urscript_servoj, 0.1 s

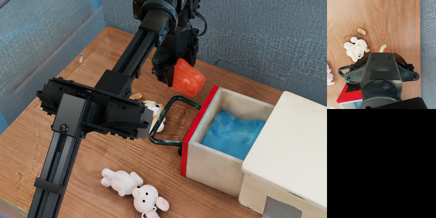R joints 12 55 -54 1 90 -69, 468 98 68, -3 0 -100, 99 -15 -3, 45. Camera 22 -165 602, 53 34 -77, 54 -84 0
servoj([0.2040, 0.9613, -0.9378, 0.0259, 1.5651, -1.2085])
rq_move(49)

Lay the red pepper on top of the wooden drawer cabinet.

servoj([0.1538, 0.8266, -0.9059, 0.0256, 1.6257, -1.2607])
rq_move(255)
